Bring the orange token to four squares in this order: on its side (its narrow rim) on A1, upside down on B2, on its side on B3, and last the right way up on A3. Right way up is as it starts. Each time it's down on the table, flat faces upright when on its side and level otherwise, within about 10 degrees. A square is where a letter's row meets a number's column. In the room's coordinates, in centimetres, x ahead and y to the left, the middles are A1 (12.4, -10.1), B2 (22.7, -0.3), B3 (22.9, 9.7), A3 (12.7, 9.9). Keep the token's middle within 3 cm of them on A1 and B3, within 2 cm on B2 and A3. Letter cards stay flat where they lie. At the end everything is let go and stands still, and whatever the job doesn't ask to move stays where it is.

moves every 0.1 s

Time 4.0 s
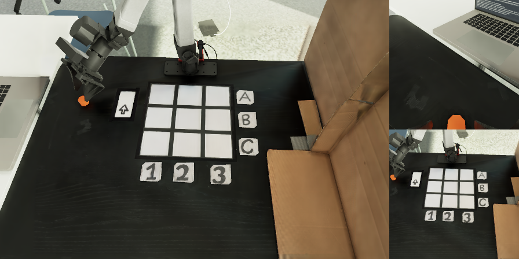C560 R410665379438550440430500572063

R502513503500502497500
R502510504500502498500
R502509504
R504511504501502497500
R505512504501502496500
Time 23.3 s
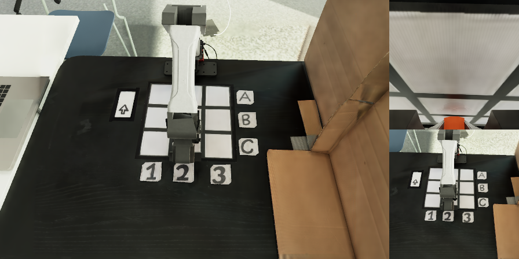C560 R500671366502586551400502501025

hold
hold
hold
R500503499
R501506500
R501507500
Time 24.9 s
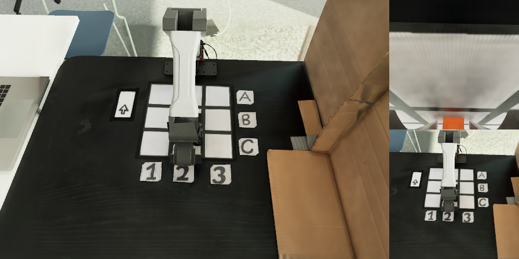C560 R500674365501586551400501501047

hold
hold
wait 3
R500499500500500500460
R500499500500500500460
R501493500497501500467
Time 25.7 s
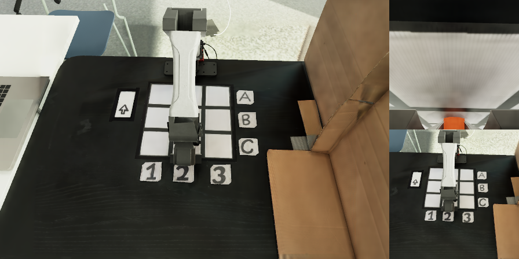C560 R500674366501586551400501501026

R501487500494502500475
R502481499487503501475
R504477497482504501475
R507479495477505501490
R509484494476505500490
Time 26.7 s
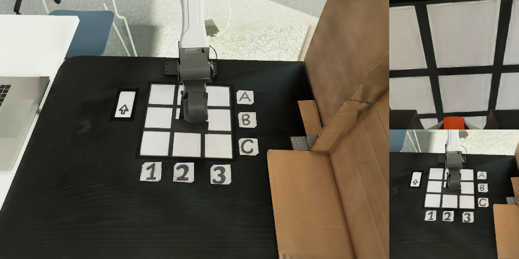C560 R507666368500600504400499509026

R520500486472508502490
R520500485472508503490
R519500485473509503490
R518499485473509504490
R517499485472510504490
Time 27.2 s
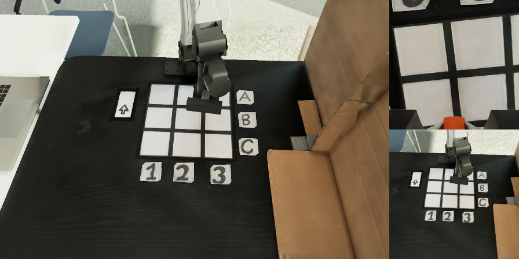C560 R516666367495596472401499514026

R516498485472510505490
R515497485472511505490
R513496484472511505490
R511495485471512505490
R507494486471512505490
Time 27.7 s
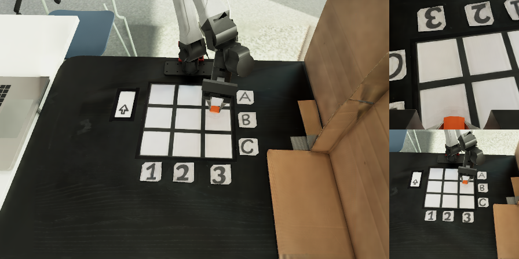C560 R523668366487581443402497518026

R506493486471512505490
R502492486471512505490
R500491486472512505490
R498494488476511504490
R496497489480510503490
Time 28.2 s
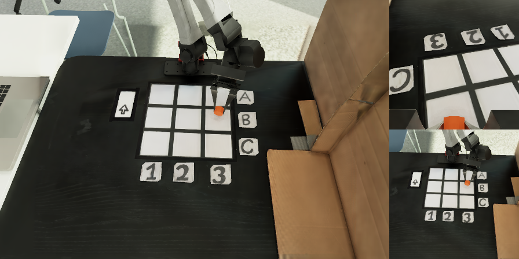C560 R526668364477560423404496526026

R495499491486508502490
R496501492490506501490
R498503493494504500490
R499506495496503500490
R499505497
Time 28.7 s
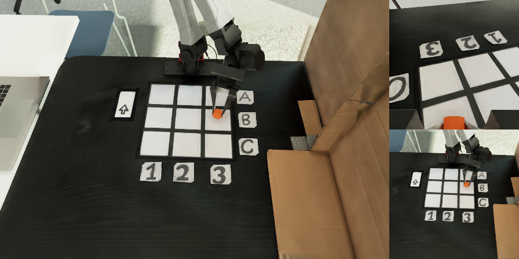C560 R524670362472552419405497531026

R500502498
hold
hold
hold
hold
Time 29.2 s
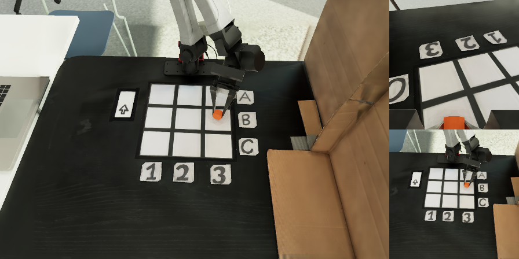C560 R525670362472551419405498532026

hold
hold
hold
hold
R500503500
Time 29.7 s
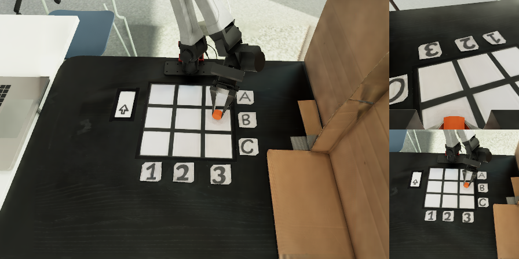C560 R524670362471551419405498533026

R501506500
R500508500
R500509501
R500507501
R500505500
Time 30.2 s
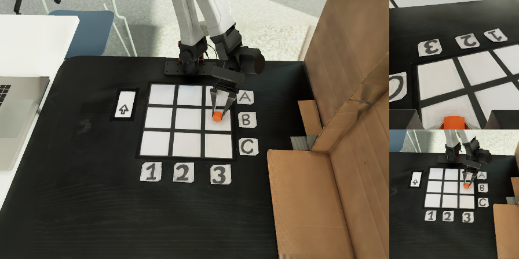C560 R525672362471551419405497532026

R500503500500500499522
R499502500500500499522
R499502501500500500522
R498502501
R498502501
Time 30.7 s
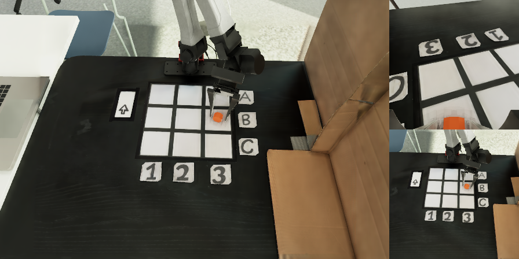C560 R525673362471551419405499532049

R498502501
R499501501
R499494501504500499515
R499487500507500498515
R501480501513499495509
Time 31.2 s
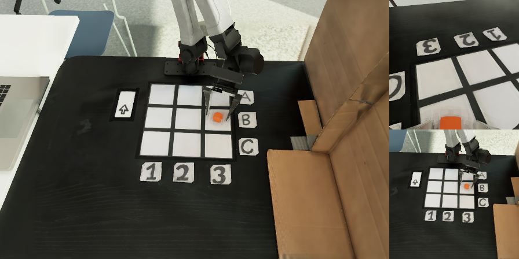C560 R524671362471553420406498533065

R504476500519499493500
R504481503525497492500
R502488508530496492500
R500495514533494492500
R502499517534494492500
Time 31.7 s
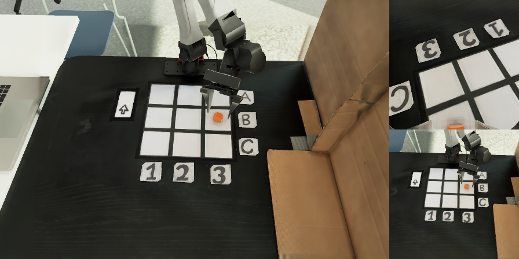C560 R524662358476573436407501537064

R504500518535493491500
R505500518534493490500
R505500517533494489500
R506500517532494488500
R506500516532495488500
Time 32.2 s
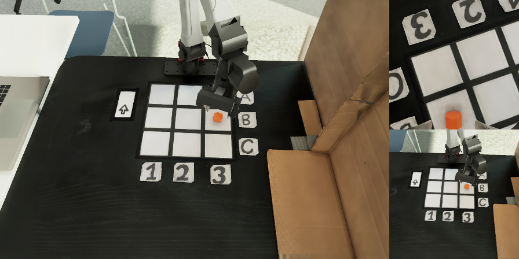C560 R524662359484592464407498536064

R506499515532495487500
R506497514531496487500
R506496514530496486500
R506495514530497486500
R506494514530497486500
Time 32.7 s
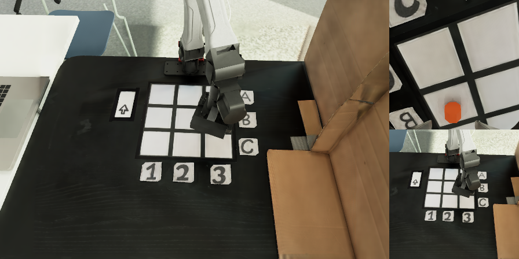C560 R524664360497600503406496534064

R506493513529498486500
R506491513529498486500
R505490513528499486500
R505489512528499487500
R505492511523499488500
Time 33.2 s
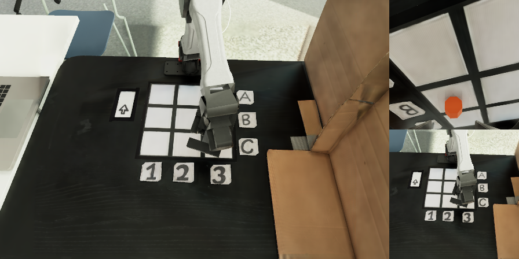C560 R525665361508593536406496533064

R505495509518499490500
R504494508513500492500
R503496505508501494500
R503498502504501495500
R503501500502501496500
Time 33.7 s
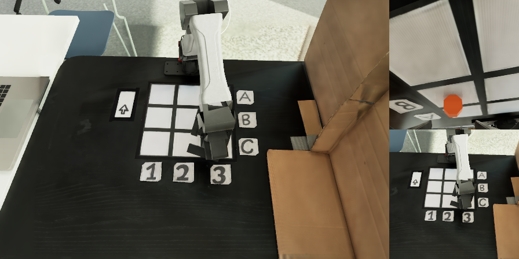C560 R525666363512588547405496531064

R503501500502501496500
R503501500502501496500
R502500500502501496500
R502499500501501496500
R502499500501501497500
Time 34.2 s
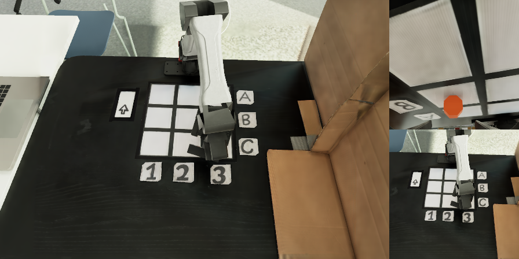C560 R526666364513587547405497531064

R502499500501501497500
R502499500501501497500
hold
hold
hold
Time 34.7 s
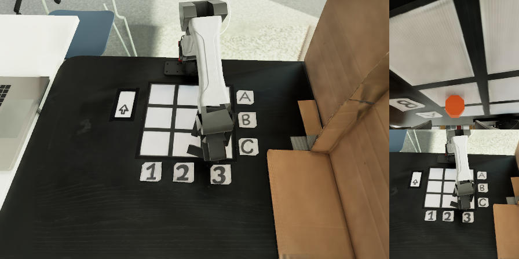C560 R526666363516586548405500532064

hold
hold
R499505500
R499511500
R499516499
R499518499500500500500
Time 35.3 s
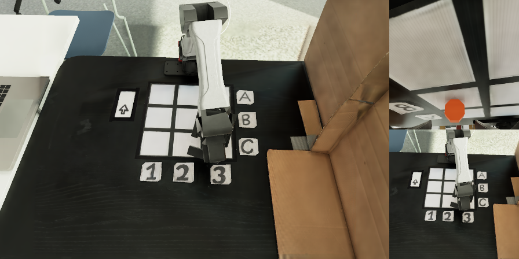C560 R526668364516586549405499532064

R499516498
R499514497
R499510497
R499508498
R499505498
